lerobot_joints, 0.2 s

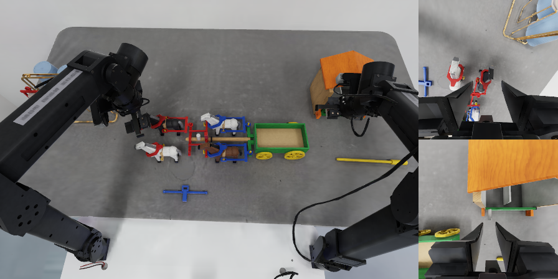R joints -11 99 71 -36 -5 -9, 402 -375 88, 41 0 -91, -3 -100 -1, 26. L joints -19 98 87 -67 -6 -127, 345 196 152, 22 3 -97, 92 31 22, 60. Camera 3 -16 717, 43 3 -90, 3 -100 -2
{"right_j1.pos": -11.3, "right_j2.pos": 99.0, "right_j3.pos": 70.7, "right_j4.pos": -35.6, "right_j5.pos": -5.2, "right_j6.pos": -8.9, "right_grip.pos": 28, "left_j1.pos": -18.9, "left_j2.pos": 97.6, "left_j3.pos": 87.1, "left_j4.pos": -66.7, "left_j5.pos": -6.1, "left_j6.pos": -126.9, "left_grip.pos": 66}

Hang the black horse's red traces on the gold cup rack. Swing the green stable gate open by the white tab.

{"right_j1.pos": -11.1, "right_j2.pos": 98.7, "right_j3.pos": 70.5, "right_j4.pos": -35.0, "right_j5.pos": -4.7, "right_j6.pos": -8.8, "right_grip.pos": 28, "left_j1.pos": -22.4, "left_j2.pos": 103.6, "left_j3.pos": 93.3, "left_j4.pos": -72.6, "left_j5.pos": -9.6, "left_j6.pos": -127.1, "left_grip.pos": 65}
